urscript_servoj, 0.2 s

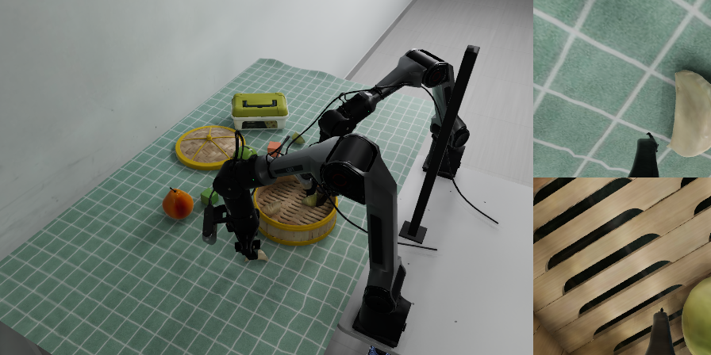R joints 55 118 -86 0 54 1, 250 57 47, 9 12 -99, 82 -58 0, 42. L joints 3 103 -67 -10 64 -22, 310 284 57, -11 -15 -98, 51 -86 8, 60. Camera -41 859 840, 36 -67 -65, -88 -48 1
servoj([0.9550, 2.0559, -1.5070, -0.0087, 0.9470, 0.0111]) # right
rq_move(149) # right
servoj([0.0543, 1.7964, -1.1728, -0.1780, 1.1244, -0.3775]) # left
rq_move(103) # left

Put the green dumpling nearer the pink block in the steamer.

servoj([0.9371, 1.9949, -1.5478, -0.0117, 1.0392, 0.0087]) # right
rq_move(147) # right
servoj([0.0309, 1.9016, -1.1993, -0.1734, 1.1257, -0.4045]) # left
rq_move(102) # left
